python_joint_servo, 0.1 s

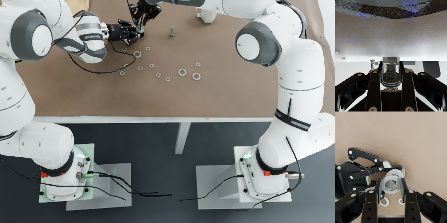R joints 20 40 22 -78 6 123 15, 563 106 75, -11 33 -94, 30 -89 -35, 34. L joints -10 18 -10 -131 -112 134 -30, 558 111 21, 38 -83 -41, 91 41 1, 31. Camera -219 6 985, 37 -2 -93, 0 -100 2
right.servo_j([0.356, 0.698, 0.376, -1.369, 0.106, 2.149, 0.263])
right.gripper.move(0.034)
left.servo_j([-0.172, 0.315, -0.174, -2.280, -1.958, 2.338, -0.515])
left.gripper.move(0.031)

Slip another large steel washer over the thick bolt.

right.servo_j([0.369, 0.726, 0.371, -1.338, 0.099, 2.131, 0.265])
right.gripper.move(0.000)
left.servo_j([-0.174, 0.328, -0.174, -2.276, -1.952, 2.343, -0.518])
left.gripper.move(0.000)
